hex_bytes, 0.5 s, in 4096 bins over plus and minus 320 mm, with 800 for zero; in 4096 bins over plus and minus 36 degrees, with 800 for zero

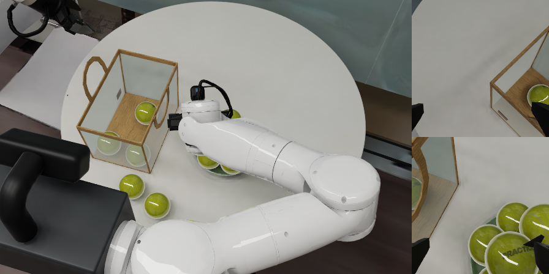R -14 981 682, -5 79 61, 100 0 8, 88. L -307 858 900, 51 81 29, 48 0 -88, 87. Camera 1165, 1 84 54, 100 -1 0

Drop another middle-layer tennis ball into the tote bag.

7358B781E7027E19212F38008008008008008002F9
